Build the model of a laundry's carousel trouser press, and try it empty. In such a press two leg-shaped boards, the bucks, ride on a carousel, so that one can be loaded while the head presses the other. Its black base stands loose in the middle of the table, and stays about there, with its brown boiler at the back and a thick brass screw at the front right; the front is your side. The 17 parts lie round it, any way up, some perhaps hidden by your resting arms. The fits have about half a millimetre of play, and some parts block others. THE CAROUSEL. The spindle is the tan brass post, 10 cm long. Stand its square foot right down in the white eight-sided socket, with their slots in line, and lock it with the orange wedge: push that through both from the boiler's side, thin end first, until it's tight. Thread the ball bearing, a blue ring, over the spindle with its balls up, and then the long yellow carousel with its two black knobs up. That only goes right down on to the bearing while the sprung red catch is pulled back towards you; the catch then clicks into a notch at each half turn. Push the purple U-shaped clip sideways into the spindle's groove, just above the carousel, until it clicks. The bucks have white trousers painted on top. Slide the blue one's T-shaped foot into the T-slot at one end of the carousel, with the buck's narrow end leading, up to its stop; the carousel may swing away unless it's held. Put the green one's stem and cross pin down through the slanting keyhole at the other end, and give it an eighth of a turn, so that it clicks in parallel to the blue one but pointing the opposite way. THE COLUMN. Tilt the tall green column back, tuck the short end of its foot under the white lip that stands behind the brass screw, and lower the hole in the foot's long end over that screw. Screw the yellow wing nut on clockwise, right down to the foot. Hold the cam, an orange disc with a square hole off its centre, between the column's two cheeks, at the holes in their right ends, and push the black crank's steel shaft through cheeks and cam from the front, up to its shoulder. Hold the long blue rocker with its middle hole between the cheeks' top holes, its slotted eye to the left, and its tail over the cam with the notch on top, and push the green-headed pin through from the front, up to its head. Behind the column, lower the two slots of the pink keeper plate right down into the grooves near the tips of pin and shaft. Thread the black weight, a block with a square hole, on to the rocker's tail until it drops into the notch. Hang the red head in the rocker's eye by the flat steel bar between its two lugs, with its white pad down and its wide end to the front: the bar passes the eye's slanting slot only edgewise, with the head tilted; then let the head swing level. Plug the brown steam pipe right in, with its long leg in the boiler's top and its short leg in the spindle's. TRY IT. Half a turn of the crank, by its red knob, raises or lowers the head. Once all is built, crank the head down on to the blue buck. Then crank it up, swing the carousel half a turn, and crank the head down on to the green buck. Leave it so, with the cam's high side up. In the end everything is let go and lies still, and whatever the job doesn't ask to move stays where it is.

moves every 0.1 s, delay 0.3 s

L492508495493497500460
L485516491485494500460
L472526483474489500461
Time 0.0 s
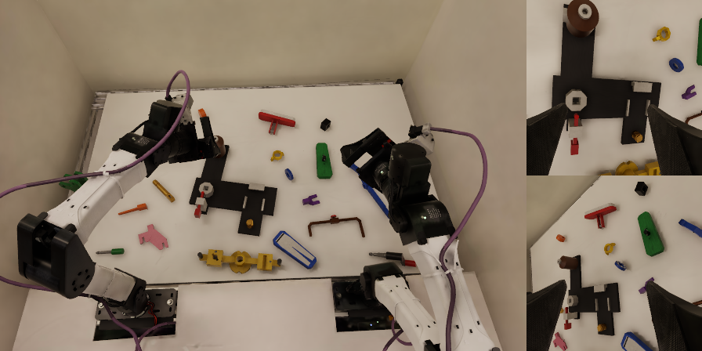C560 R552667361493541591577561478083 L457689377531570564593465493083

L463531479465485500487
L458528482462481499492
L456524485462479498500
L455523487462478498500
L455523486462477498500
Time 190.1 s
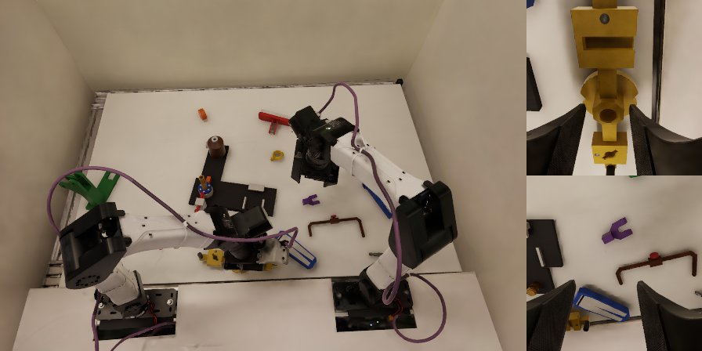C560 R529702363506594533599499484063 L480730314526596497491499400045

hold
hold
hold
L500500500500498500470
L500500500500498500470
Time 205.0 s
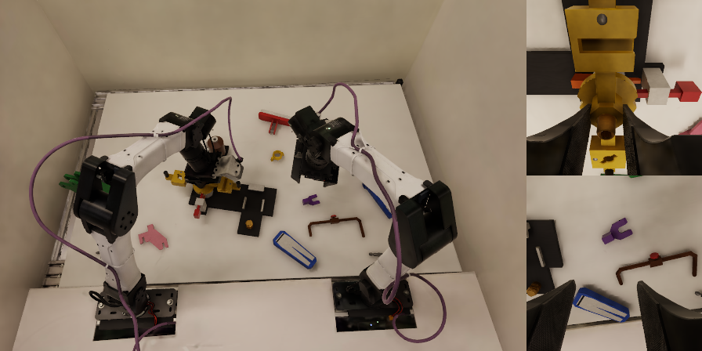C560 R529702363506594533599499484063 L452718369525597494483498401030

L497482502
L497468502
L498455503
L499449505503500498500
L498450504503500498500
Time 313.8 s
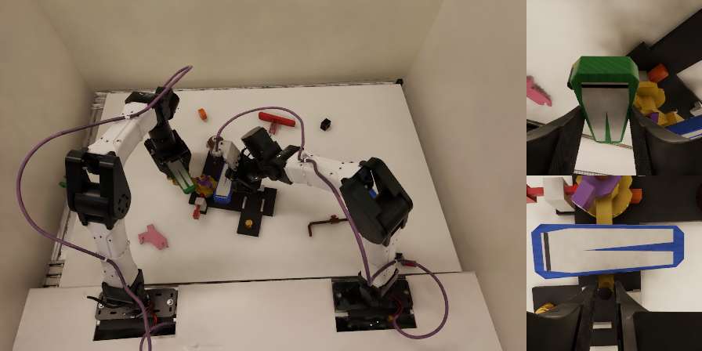C560 R474716367430570516521498598016 L435711375499600502583500556044

L500505499
L500505499
L500505500
L500505500
L500505501
L500504501
L500504501
R501502500 L500503500
R501502500 L501502500
R501502500
R501502500 L501495501
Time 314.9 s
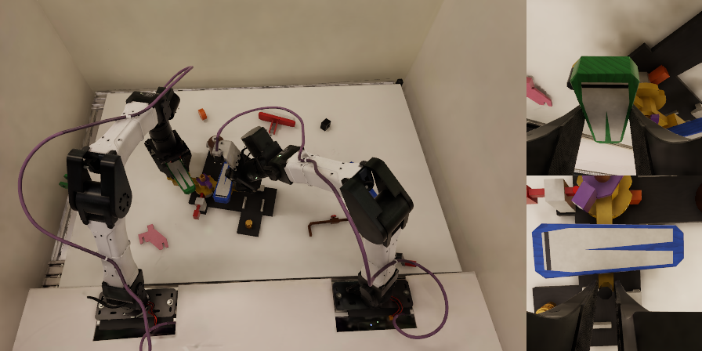C560 R474716367430570516521498598016 L434713375498600500583502556044

R501502500 L501494501
R501502500 L500494501
R501502500 L500494501
R501502500 L500494501
R501502500 L500494501
R501502500 L500495501
R501502500 L500495501
R501502500 L500495500
R501502500 L501497500
R501502500
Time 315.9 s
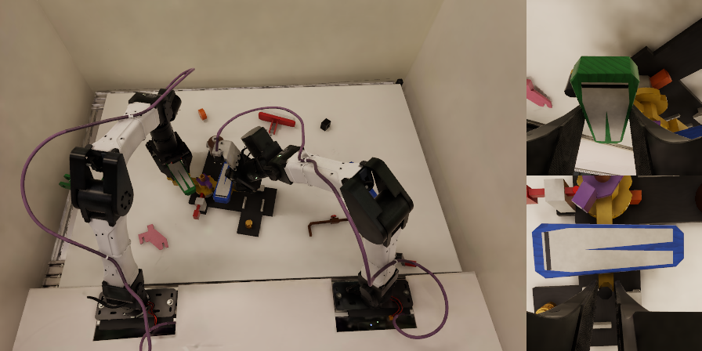C560 R474716367430570516521498598016 L434714375498600499583503556044

R501502500
R501502499
R500502499
R500502499 L501503499
L501504499
L500507499
L499509499
L498512498499499500490
L498514498
L497513498498499500490
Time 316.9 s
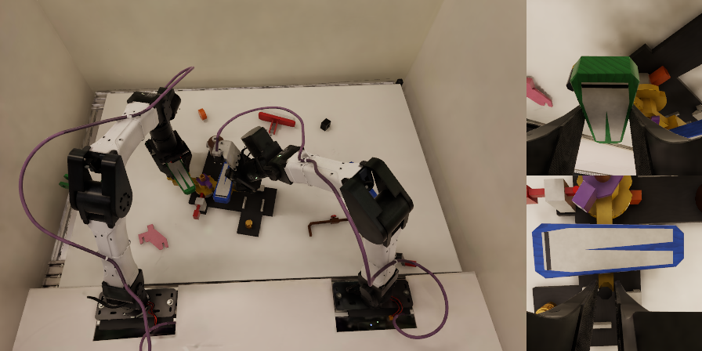C560 R474716367430570516521498598016 L434713375497600500583502556044

L497509499
L497507498
L497507498
L497507498
L497507498
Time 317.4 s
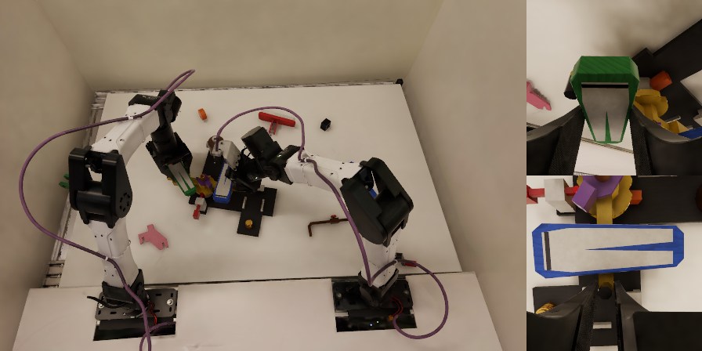C560 R474716367430570516521498598016 L434715375497600500583502556044

L497507498
L498507498
L498507498
L498507498
L498507498
L498506499
L498506499
L498506499
L498507499498498502490
L499508499497496504490
L498508498499496503490
L497507498502496502490
L497508498501498499490
L497508499499501497490
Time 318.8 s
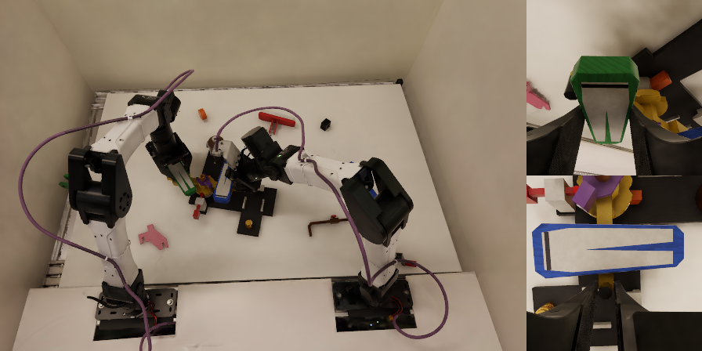C560 R474716367430570516521498598016 L434715375498600500582501557044

L498508500495503498490
L500508500492505500490
L500508500494505502490
L500507499497506503490
L500507499499508503490
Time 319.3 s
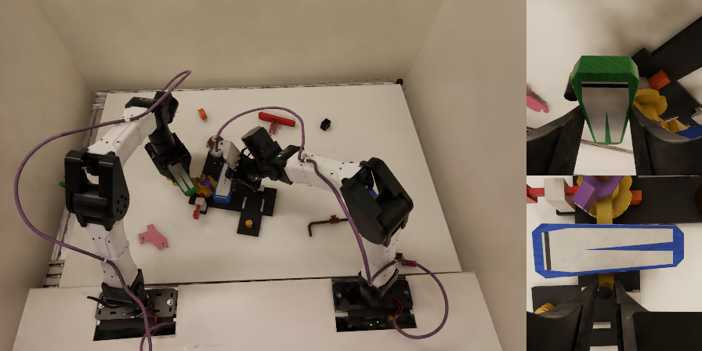C560 R474716367430570516521498598016 L434715375501600502582499557044

L500507499499511503490
L501507500499517502490
L501507500498522502490
L502505500498525502490
L503504500498527502490
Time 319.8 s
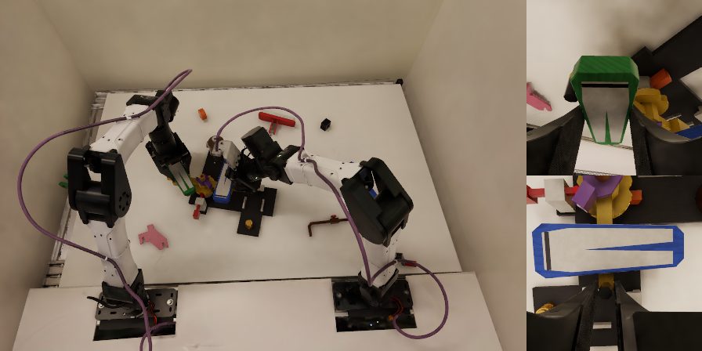C560 R474716367430570516521498598016 L434715375501600500585499553044

L503504500498528502490
L503504500498528502490
L503504500498529502490
L504504500498528502490
L504504500498529502490
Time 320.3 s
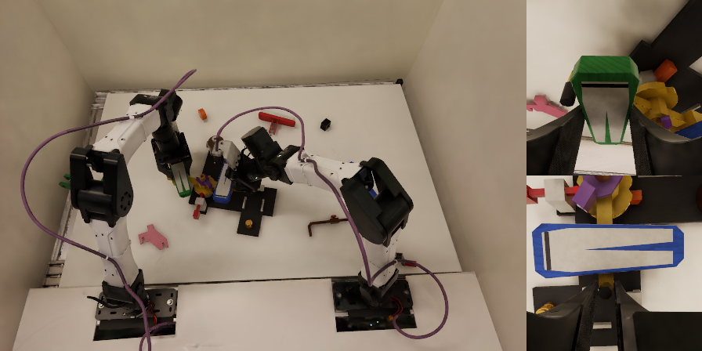C560 R474716367430570516521498598016 L435715375501600501595499530044

L504504500498528502490
L504504500497528502490
L504504500497528502490
L504504500497524502490
L503504500497520502490
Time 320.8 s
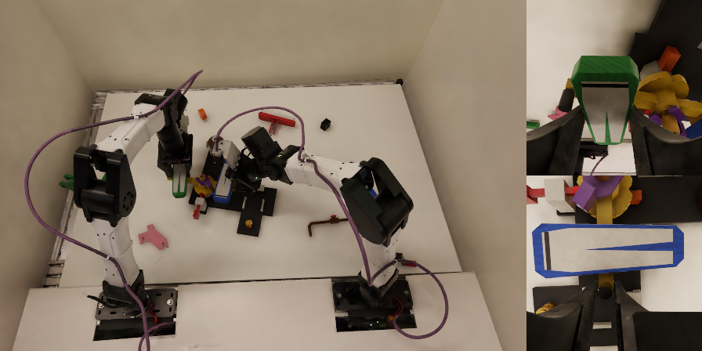C560 R474716367430570516521498598016 L435715375501600501600499503044

L503504500498514502490
L503504500498511502490
L503504500498508502490
L503504500498506502490
L503504500498505502490
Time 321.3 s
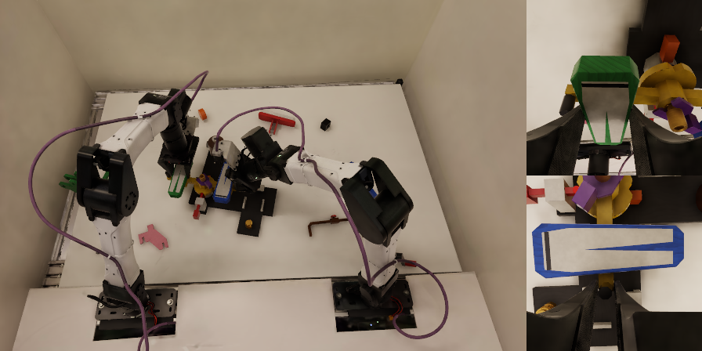C560 R474716367430570516521498598016 L435715375501600501599499486044

L502504500498504502490
L501504500498504501490
L501504500498504501490
L502504500498503501490
L503504500498503501490
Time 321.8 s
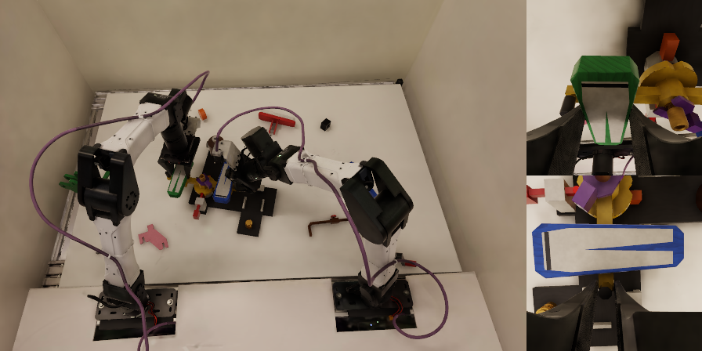C560 R474716367430570516521498598016 L435715375501600500599499483044

R501500499500500500516 L501502500499501501514
R500500499500500500516 L500500501500500500512
R504497499500500500515 L500495500500500500511
R507488501 L501489500
R511474502503500503500 L501479499
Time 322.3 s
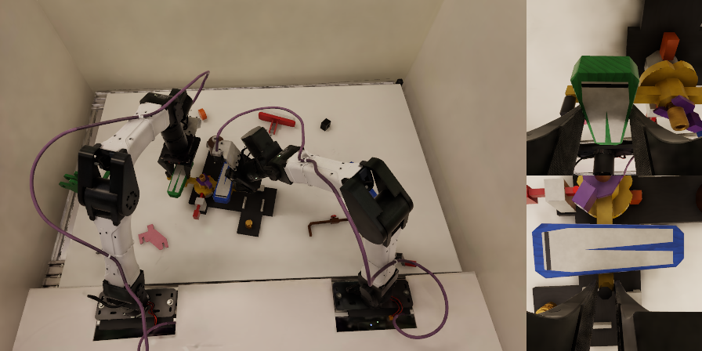C560 R474717366431571515521499598030 L435716375500600500598500483055

R514466500504499504500 L502470501
R516461499504499504500 L502465501
R515457501506499505500 L502465501
R509460502507498506500 L502473498
R506467502507497505500 L502478496
